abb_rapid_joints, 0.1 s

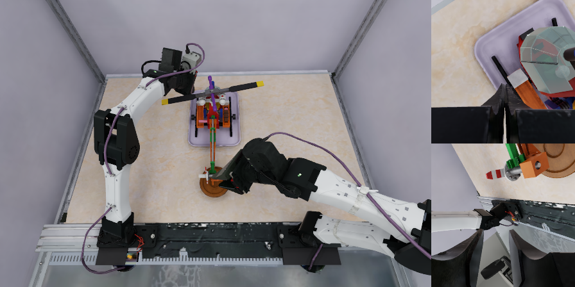R joints 57 59 48 -30 -4 93, 134 -13 201, 34 67 -66, -41 -53 -74, 34. L joints -18 127 113 -29 10 9, 548 97 133, 62 -40 -67, -53 -85 2, 0. Camera -114 -18 855, 49 2 -87, 0 -100 -2
T_ROB_R: MoveAbsJ [57.1,58.6,47.5,-30.2,-3.6,92.7], vmax, fine, tool0;
T_ROB_R: g_MoveTo 33.6;
T_ROB_L: MoveAbsJ [-18.4,127.2,113.1,-28.8,10.2,9.1], vmax, fine, tool0;
T_ROB_L: g_MoveTo 0.0;

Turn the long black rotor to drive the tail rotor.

T_ROB_R: g_MoveTo 33.5;
T_ROB_L: MoveAbsJ [-17.7,113.1,97.8,-20.3,11.4,9.1], vmax, fine, tool0;
